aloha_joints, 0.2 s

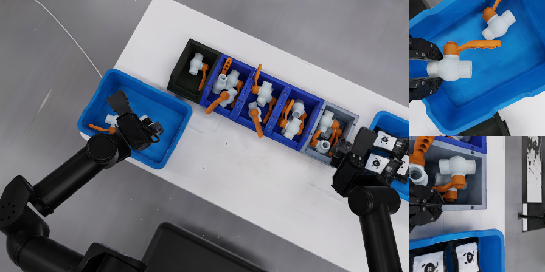R joints -50 -29 55 -72 -85 40 -42, 621 -171 70, 58 1 -82, 2 -100 0, 3. L joints 9 63 -6 -111 142 8 71, 373 385 90, 19 -3 -98, 84 -50 18, 29. Camera 210 125 1410, 17 8 -98, 45 -89 0
[0.153, 1.093, -0.101, -1.937, 2.483, 0.137, 1.236, 0.27, -0.869, -0.506, 0.969, -1.249, -1.482, 0.702, -0.741, 0.03]

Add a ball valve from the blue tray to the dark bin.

[0.077, 1.140, -0.143, -1.902, 2.452, 0.290, 1.189, 0.00, -0.868, -0.506, 0.970, -1.248, -1.482, 0.704, -0.741, 0.00]
